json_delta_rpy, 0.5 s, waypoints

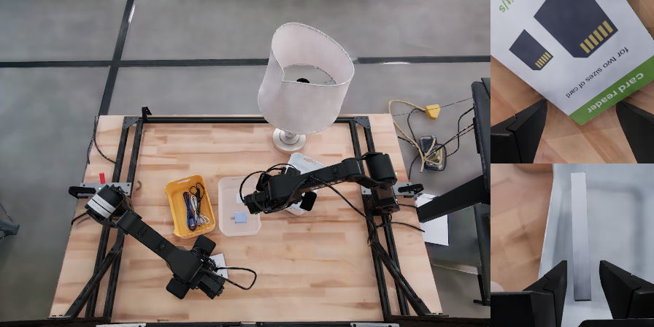R 45 -134 84, 48 -19 -86, -39 -92 -2, 26. L -193 178 19, 13 10 -99, -85 52 -7, 58. Camera -313 4 1036, 43 0 -90, 0 -100 0

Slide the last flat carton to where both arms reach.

{"right": {"position": {"x": -10.1, "y": 3.2, "z": 25.3}, "rotation": {"roll": 0.0, "pitch": 0.0, "yaw": 0.5}, "grip": 0.35}, "left": {"position": {"x": -26.2, "y": -29.3, "z": -1.2}, "rotation": {"roll": -15.3, "pitch": 9.2, "yaw": 6.0}, "grip": 0.74}}
